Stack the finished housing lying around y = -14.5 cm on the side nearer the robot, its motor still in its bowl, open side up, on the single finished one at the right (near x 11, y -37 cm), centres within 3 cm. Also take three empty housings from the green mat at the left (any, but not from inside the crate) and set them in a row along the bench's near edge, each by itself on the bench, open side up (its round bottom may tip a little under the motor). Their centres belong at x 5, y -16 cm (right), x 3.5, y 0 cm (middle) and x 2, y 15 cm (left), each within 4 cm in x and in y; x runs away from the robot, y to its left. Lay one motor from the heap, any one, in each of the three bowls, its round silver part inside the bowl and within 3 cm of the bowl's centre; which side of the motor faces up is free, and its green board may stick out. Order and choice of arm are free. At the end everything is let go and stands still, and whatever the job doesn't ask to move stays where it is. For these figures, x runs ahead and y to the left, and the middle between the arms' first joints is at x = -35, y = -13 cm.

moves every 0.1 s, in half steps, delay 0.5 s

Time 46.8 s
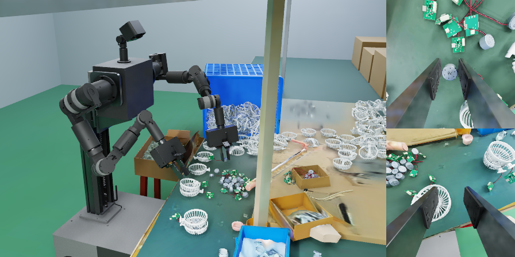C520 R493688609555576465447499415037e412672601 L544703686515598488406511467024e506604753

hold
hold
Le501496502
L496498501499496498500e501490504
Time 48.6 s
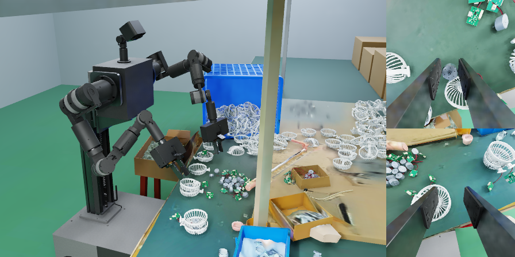C520 R493688609555576465447499415037e412672601 L536700704519598495431510428024e504582756

L491490586499452498500e482464509
L491490574499458498500e484470508
L490490561499466498500e486474507
L493490545499474498500e489482506
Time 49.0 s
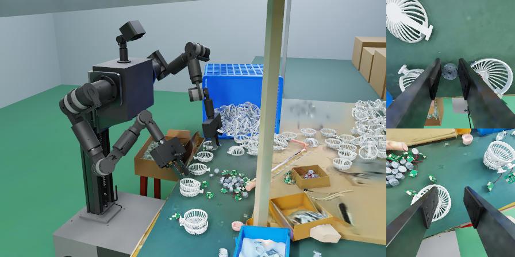C520 R493688609555576465447499415037e412672601 L533700725518598504464511407024e500572758

L496494525499484498500e493488505
L499498509e498496501
hold
hold
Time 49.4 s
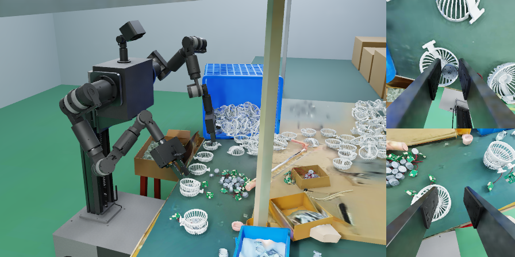C520 R493688609555576465447499415037e412672601 L531699743517598510496511401024e497565760

hold
hold
L501512502
L501524502
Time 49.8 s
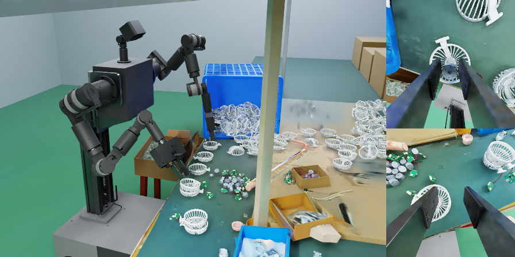C520 R493688609555576465447499415037e412672601 L530698747517598511507510401024e495563761

L499528504
L499528504
L499528504
L499528504
L499524503e512518498
L499516503e511512502
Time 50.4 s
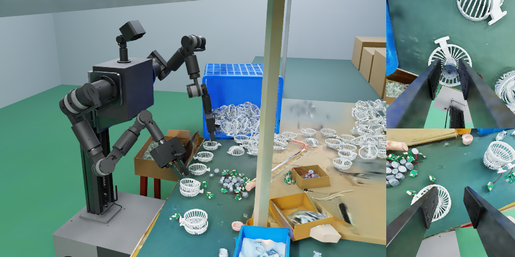C520 R493688609555576465447499415037e412672601 L530701748517598511507510401024e496565759

L500512500
L500508500500502500514
L498504501500500500510
hold
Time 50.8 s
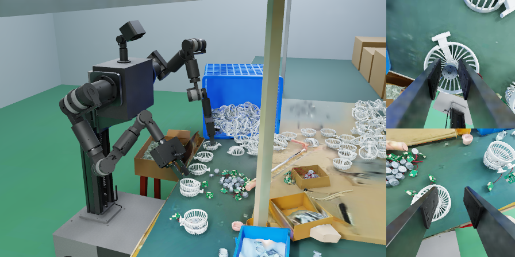C520 R493688609555576465447499415037e412672601 L530706749517598511507510401024e497569757

hold
hold
hold
L500488500
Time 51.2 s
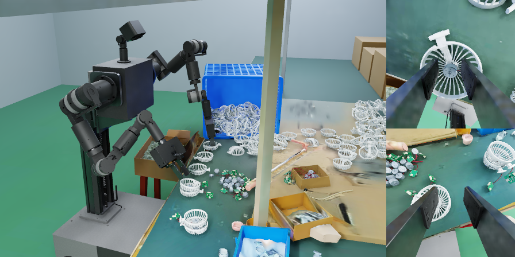C520 R493688609555576465447499415037e412672601 L530708749517598511507510401034e498570757

L500476500
L502470499
L500474500
L500474500
L500474500
